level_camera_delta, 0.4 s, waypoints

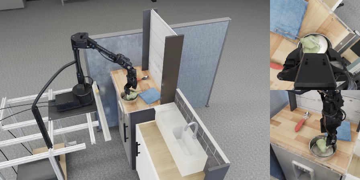R -29 804 954, 2 100 0, -57 1 -82, 56. Camera 878, 0 65 76, 100 1 0

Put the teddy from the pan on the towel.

R500547503501499501500
